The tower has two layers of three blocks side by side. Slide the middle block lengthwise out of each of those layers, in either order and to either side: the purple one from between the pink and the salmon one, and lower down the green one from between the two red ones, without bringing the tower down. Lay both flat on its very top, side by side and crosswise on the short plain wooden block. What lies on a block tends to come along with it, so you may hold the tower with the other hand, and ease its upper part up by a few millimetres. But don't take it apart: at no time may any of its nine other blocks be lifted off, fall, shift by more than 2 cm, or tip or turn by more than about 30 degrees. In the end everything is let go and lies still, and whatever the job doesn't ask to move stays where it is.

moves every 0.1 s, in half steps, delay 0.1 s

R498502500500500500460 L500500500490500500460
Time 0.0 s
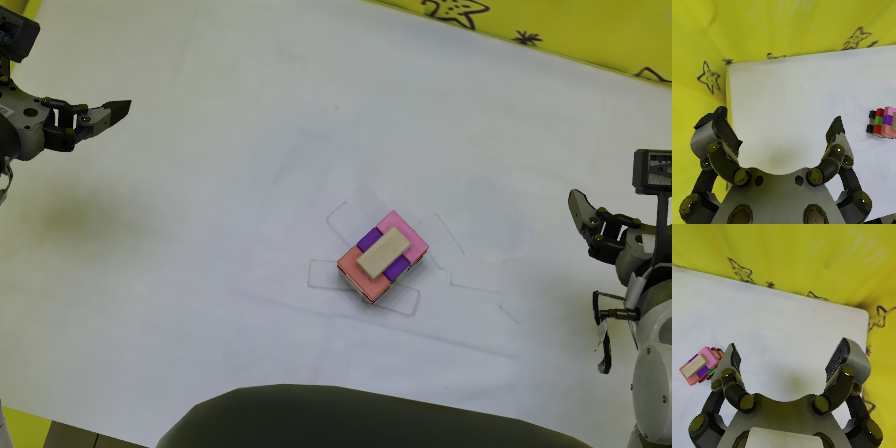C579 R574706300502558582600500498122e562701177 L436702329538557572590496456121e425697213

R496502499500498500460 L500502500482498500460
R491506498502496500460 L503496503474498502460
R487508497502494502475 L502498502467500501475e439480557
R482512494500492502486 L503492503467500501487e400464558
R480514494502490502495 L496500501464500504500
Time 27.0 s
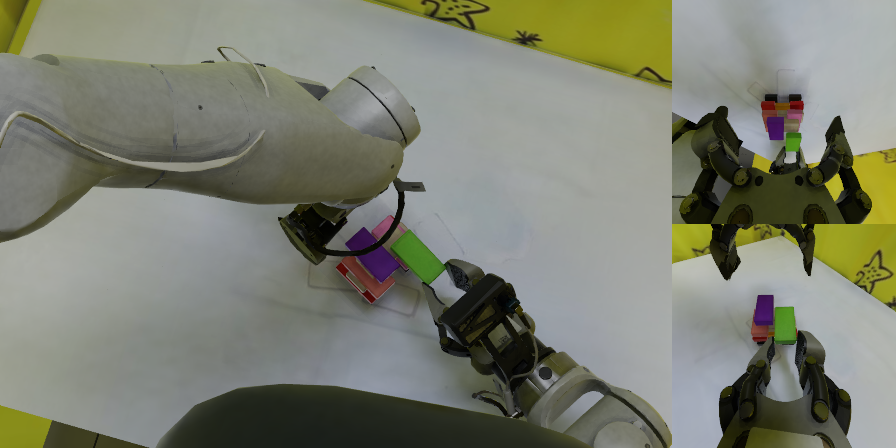C579 R525732282439534571575498566029e580692161 L503731300500600500573500569120e447614281

R486506511
R486506511
R486506509
R489506507
R489506507
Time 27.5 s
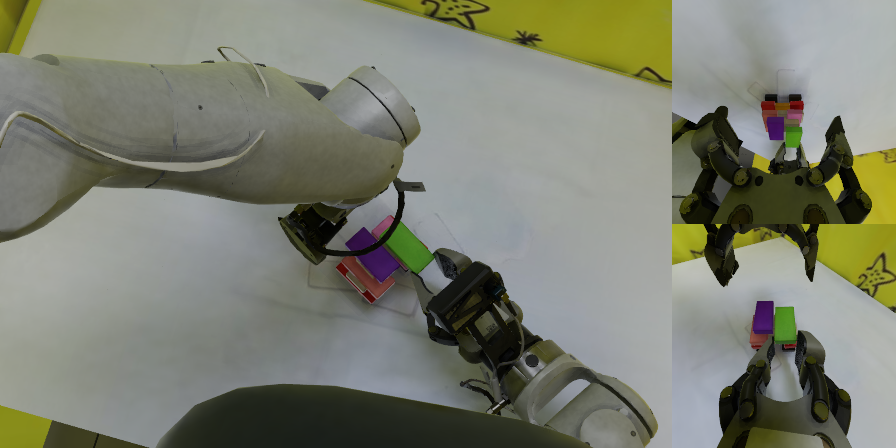C579 R523732285439534571575498566029e579694164 L503731300500600500573500569120e447614281

R489508507
R491506504
R494506501
R496508501
R498506498
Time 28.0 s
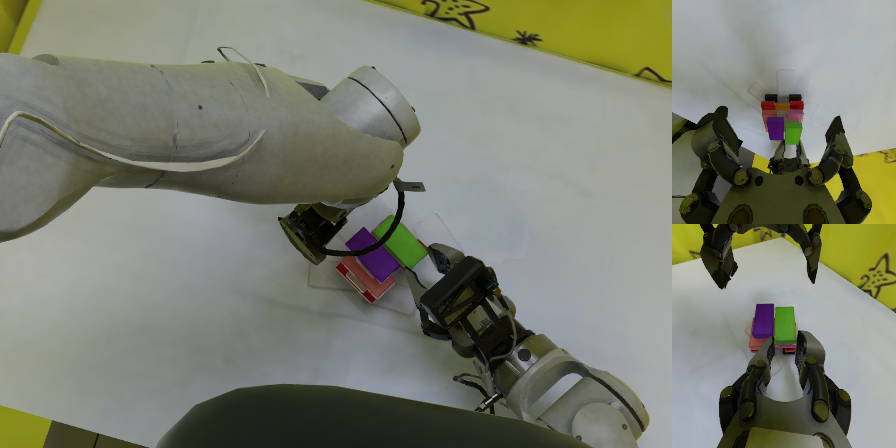C579 R521733286439534571575498566029e577695165 L503731300500600500573500569120e447614281

R498504498
hold
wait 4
R500500498500500500514
R500500500500500500513
R500500500500500500510
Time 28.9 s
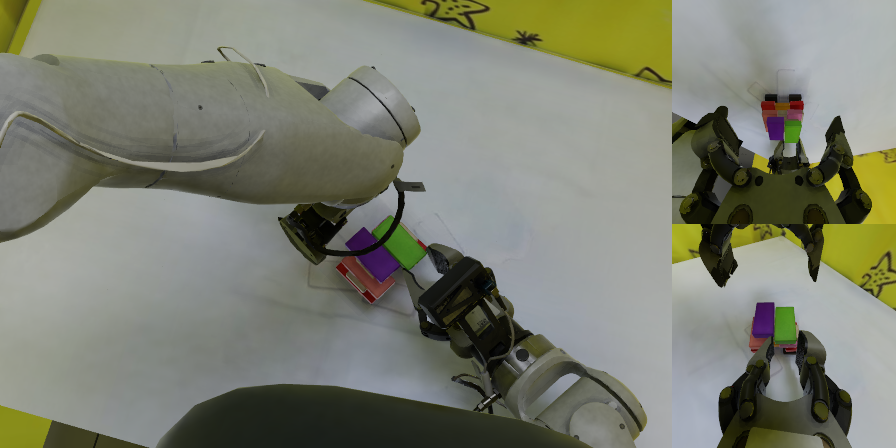C579 R521734286439534571575498566035e577695166 L503731300500600500573500569120e447614281

hold
hold
hold
hold
R506498492500500500540
R515496484500500500540
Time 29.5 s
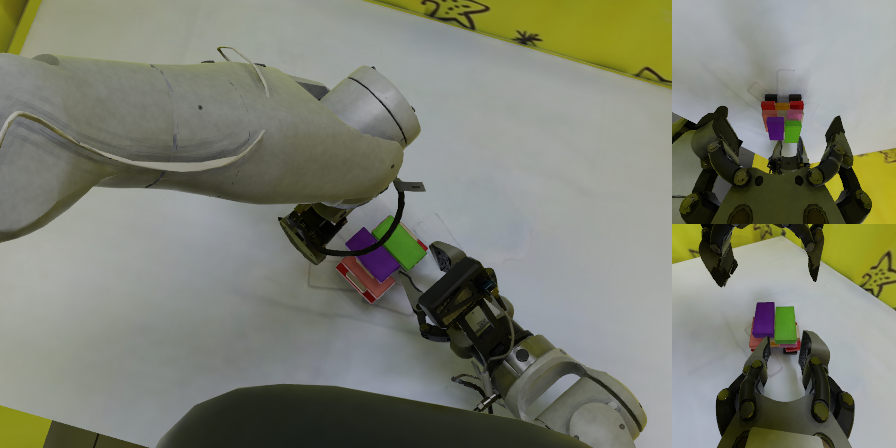C579 R521734286439534571575498566047e578695165 L503731300500600500573500569120e447614281

R528488471498500500540
R533482464498498500540
R528486469500498498536
R524476472500500498522
R526462469500500500507
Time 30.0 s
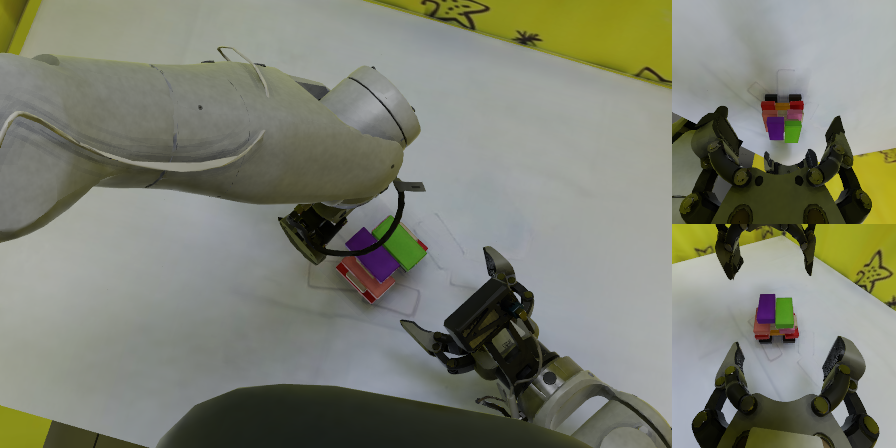C579 R526731281438535571575498566113e581691160 L503731300500600500573500569120e447614281

R521464477
R515478484
R506488492
R501496496
hold
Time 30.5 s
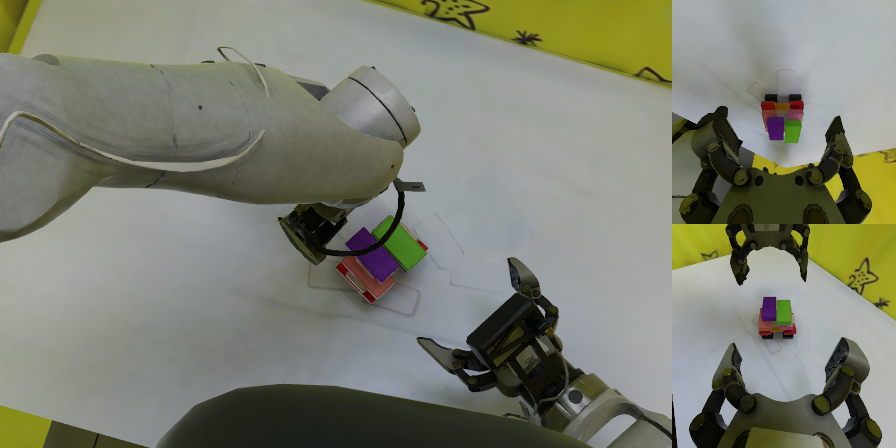C579 R531724276439535571575498566120e585687155 L503731300500600500573500569120e447614281

hold
hold
hold
hold
hold
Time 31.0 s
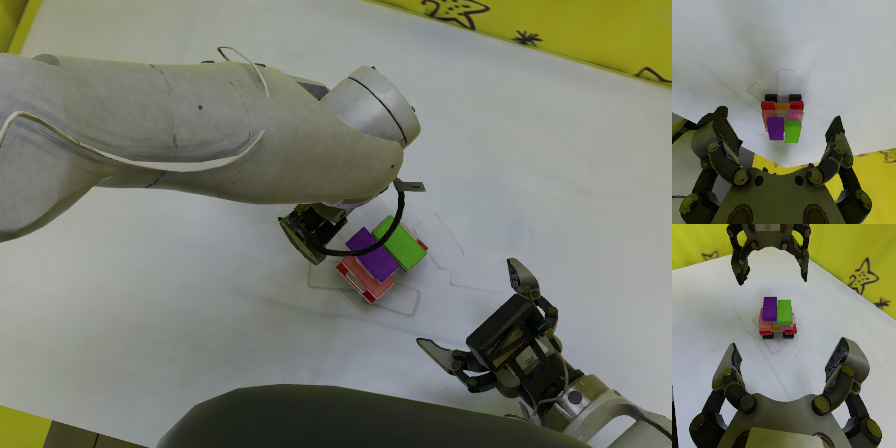C579 R530724276439535571575498566120e585687155 L503731300500600500573500569120e447614281

hold
hold
hold
hold
hold
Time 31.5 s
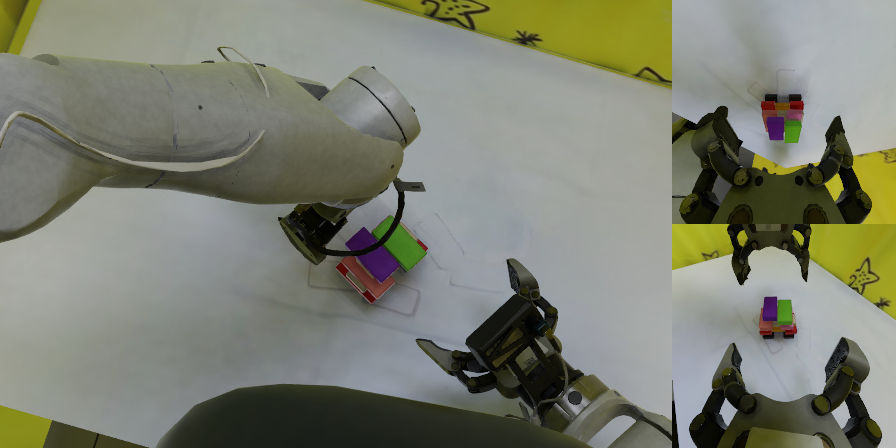C579 R530724276438535571575498566120e585687155 L503731300500600500573500569120e447614281

hold
hold
hold
hold
hold
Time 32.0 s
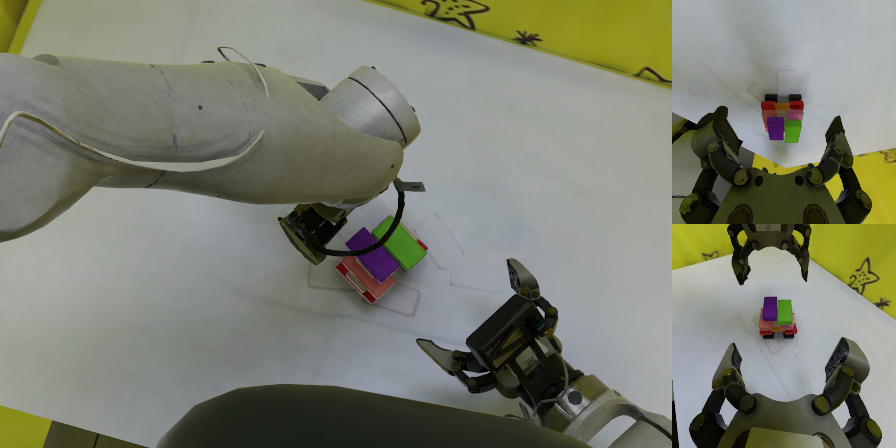C579 R530724276438535571575498566120e585687155 L503731300500600500573500569120e447614281

done
